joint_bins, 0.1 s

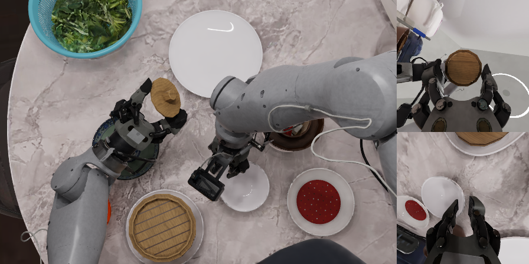R joints 22 -81 -68 -84 -25 -39 -5, 339 -108 56, -30 24 -92, 89 42 -17, 23. L joints 46 -80 -43 -48 -74 10 -59, 502 -55 225, 27 -93 24, 67 36 64, 86. Camera 225 19 1153, 20 -10 -98, -46 -89 0

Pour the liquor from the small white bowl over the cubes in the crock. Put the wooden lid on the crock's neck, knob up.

129 128 128 128 128 128 128 51 128 128 128 128 128 128 128 140
